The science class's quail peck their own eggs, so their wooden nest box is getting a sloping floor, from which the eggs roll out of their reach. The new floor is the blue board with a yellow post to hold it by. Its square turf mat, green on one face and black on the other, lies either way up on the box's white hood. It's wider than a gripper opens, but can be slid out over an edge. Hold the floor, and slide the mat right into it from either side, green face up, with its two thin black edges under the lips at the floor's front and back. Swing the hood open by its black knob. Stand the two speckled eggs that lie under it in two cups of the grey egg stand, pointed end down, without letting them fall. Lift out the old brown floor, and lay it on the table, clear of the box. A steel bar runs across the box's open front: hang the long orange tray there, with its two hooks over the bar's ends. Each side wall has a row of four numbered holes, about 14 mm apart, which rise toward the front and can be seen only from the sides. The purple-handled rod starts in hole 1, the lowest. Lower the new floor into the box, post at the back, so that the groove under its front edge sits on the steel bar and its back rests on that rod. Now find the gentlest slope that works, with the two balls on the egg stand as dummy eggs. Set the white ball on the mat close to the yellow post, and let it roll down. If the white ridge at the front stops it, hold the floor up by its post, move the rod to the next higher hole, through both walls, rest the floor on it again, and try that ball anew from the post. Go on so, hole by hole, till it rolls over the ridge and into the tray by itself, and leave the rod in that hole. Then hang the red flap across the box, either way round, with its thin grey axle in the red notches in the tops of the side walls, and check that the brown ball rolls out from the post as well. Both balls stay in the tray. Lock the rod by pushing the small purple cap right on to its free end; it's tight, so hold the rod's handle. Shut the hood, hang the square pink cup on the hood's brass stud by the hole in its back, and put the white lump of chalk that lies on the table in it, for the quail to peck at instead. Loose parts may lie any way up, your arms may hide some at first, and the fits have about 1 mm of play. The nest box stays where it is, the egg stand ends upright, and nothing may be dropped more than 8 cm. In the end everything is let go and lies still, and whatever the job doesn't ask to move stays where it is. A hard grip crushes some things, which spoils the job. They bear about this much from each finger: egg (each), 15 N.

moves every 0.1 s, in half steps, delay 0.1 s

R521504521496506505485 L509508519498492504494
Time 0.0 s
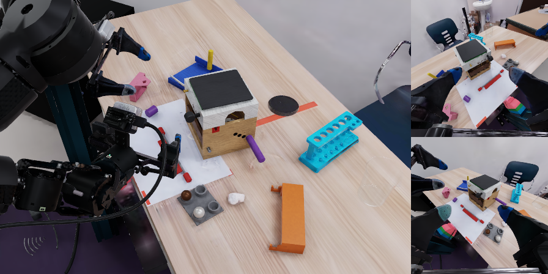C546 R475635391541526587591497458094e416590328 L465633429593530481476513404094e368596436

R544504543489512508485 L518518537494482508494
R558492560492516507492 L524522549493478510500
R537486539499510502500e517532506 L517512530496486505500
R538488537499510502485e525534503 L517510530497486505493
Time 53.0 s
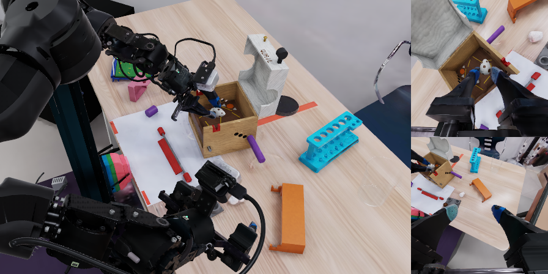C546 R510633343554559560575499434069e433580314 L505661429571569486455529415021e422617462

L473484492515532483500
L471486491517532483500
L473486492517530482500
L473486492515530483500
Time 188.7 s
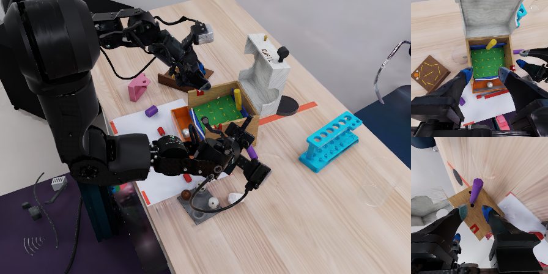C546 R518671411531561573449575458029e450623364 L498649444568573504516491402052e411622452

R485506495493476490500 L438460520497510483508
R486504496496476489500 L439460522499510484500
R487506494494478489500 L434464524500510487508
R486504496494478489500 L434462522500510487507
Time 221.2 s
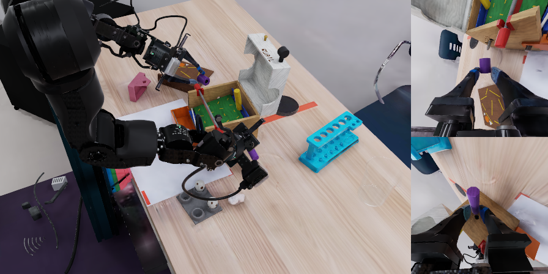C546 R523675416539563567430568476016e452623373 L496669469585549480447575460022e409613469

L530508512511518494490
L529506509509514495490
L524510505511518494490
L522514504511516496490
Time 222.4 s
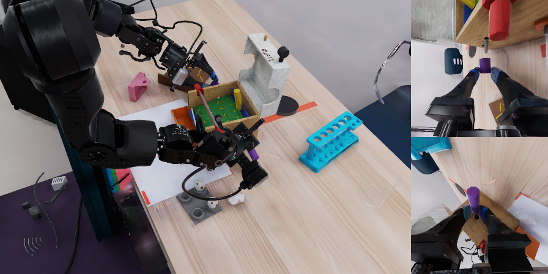C546 R523675416539563567430568476016e452623373 L504674468582549469445582483022e425614467

hold
hold
hold
hold
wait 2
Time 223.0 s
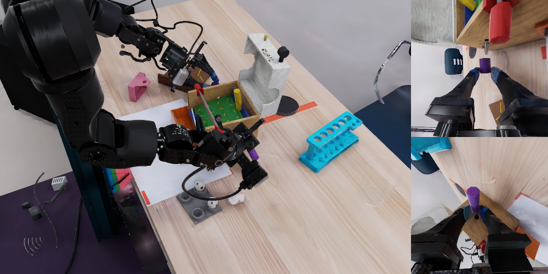C546 R523675416539563567430568476016e452623373 L505674468582548469445582483022e425614467

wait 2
L496502498
L492502498
L494504493
L498504490
L501502487
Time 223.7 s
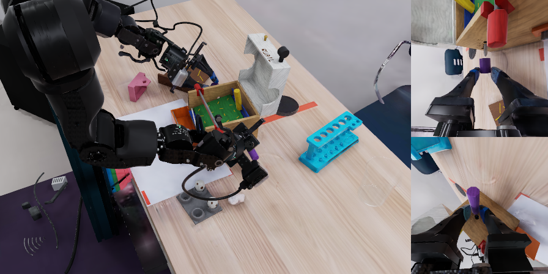C546 R523675416539563567430568476016e452623373 L504674467582548469445582483022e425614467

L502502486
L501502483
L501502483
L499502488
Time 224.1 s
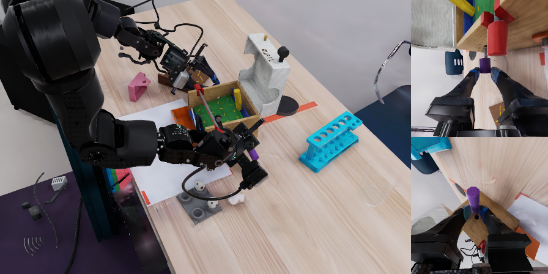C546 R523675416539563567430568476016e452623373 L505674465582548470445582483022e424614467

L499500493
L501500494
L500500496
L500500496
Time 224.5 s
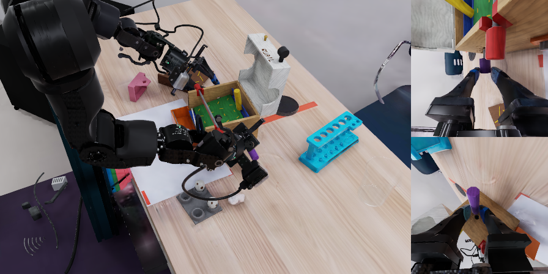C546 R523675416539563567430568476016e452623373 L505674464582549470445582483022e424614467

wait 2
L495500511
L492500523
L493500523
L493500523
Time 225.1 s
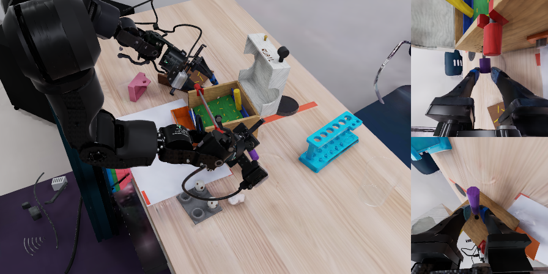C546 R523675416539564566430568476016e452623373 L504674465582548468445582483022e424614467

L494500526
L495500531
L497498530
L500498524
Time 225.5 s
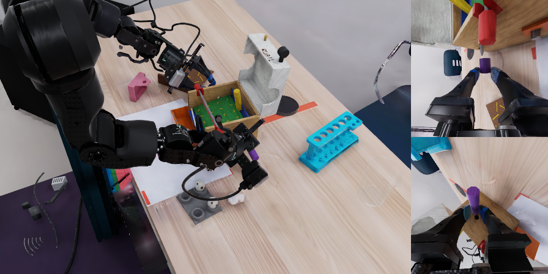C546 R523675416539564566430568476016e452623373 L502675467581549466444581483022e425614467

L503498512
L505498503
L505498498
L504496500
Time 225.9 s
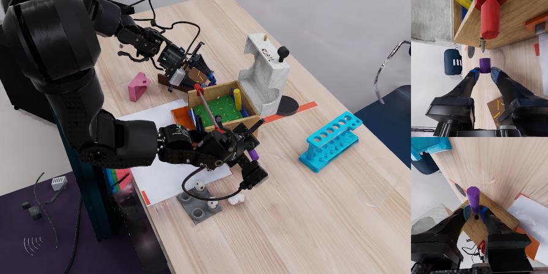C546 R523675416539564566430568476016e452623373 L503674468581548467445582484022e425614467

hold
L498502508
L497502507
L498502508
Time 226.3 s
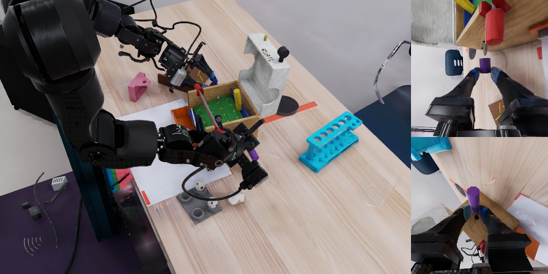C546 R523675416539564566430568476016e452623373 L504674467581548467445582483022e425614467

L497502507
L500500504
hold
hold
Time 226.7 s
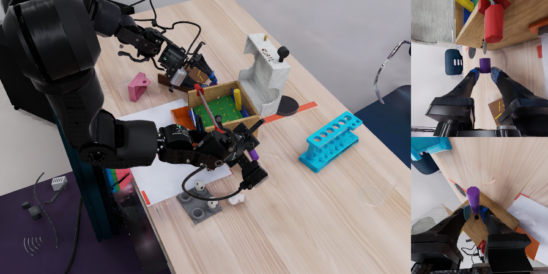C546 R523675416539564566430568476016e452623373 L503674468582548468445582484022e425614468

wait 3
L503500495
L505500489
L506500483
L505500480
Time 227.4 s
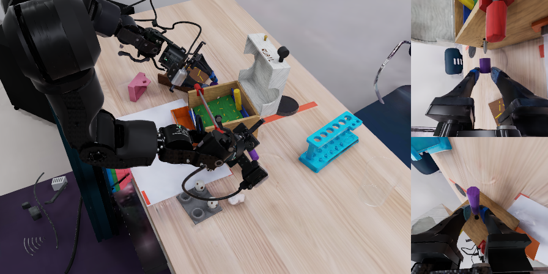C546 R523675416539564566430568476016e452623373 L504674468582549469445582483022e425614467

L504500478
L505500476
L504500482
L501500487
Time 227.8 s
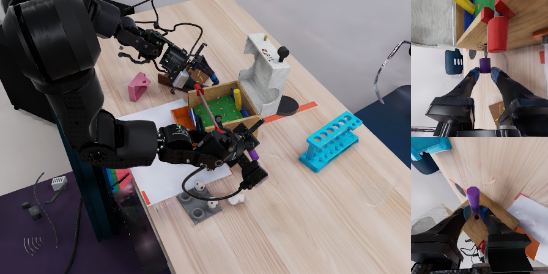C546 R523675416539564566430568476016e452623373 L505674466582548470445582483022e424614467

L500500491
L500502491
L499502493
L501502494
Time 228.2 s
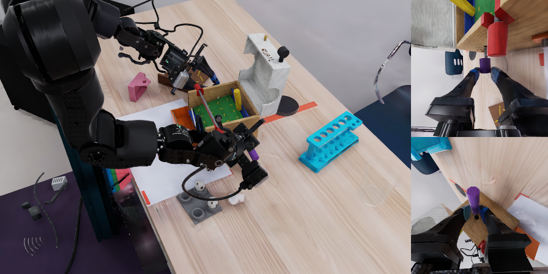C546 R523675416539564566430568476016e452623373 L505674465582548469445582483022e424614467

L500500496
hold
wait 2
L496500514
L492500523
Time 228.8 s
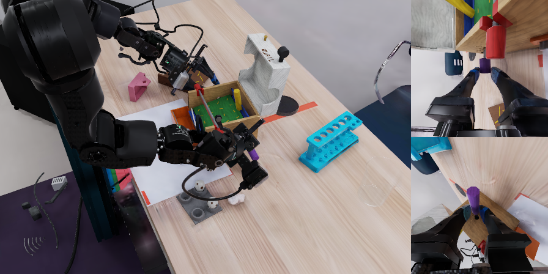C546 R523675416539564566430568476016e452623373 L505674464582548469445582483022e424614467

L493500523
L495498524
L497498525
L497498525
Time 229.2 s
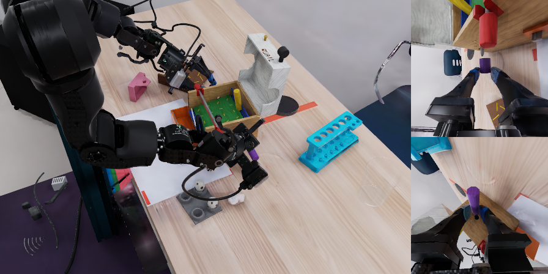C546 R523675416539564566430568476016e452623373 L503675467581549467444581483022e425614467

L499496526
L500494518
L506494507
L508496497
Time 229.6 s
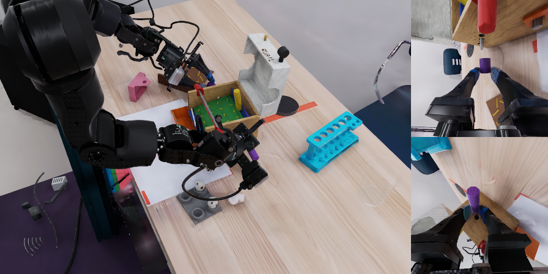C546 R523675416539564566430568476016e452623373 L502675469581549468444581483022e425614468

L508496493
L504496495
hold
hold
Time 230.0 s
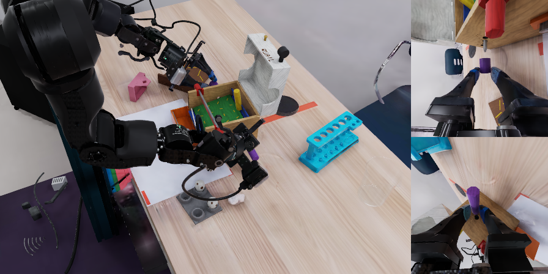C546 R523675416539564566430568476016e452623373 L503674468582548468445582484022e425614468

hold
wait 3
L502500496
L505498489
L503498488
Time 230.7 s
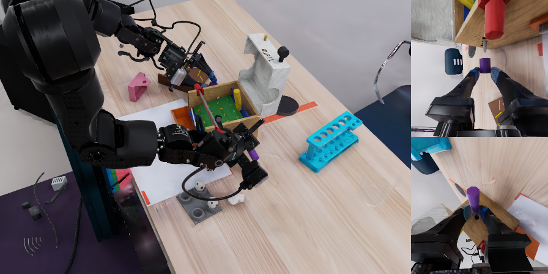C546 R523675416539564566430568476016e452623373 L504674468582548469445582483022e425614468

L503500488
L503502488
L503500488
L502500486
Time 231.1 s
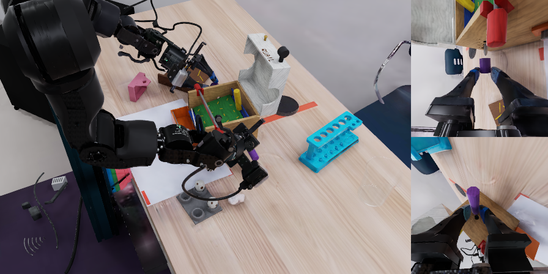C546 R523675416539564566430568476016e452623373 L504674467582548469445582483022e424614467

L503502484
L504502486
L503500488
L502500492
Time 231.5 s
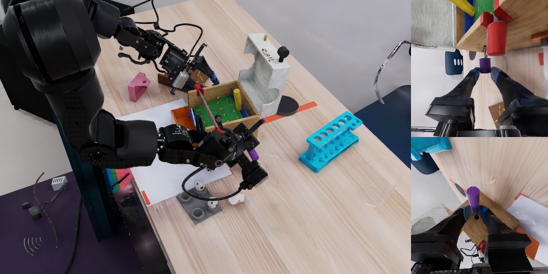C546 R523675416539564566430568476016e452623373 L505674465582548469445582483022e424614467

L501500494
L500500496
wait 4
L497500512
L492500523
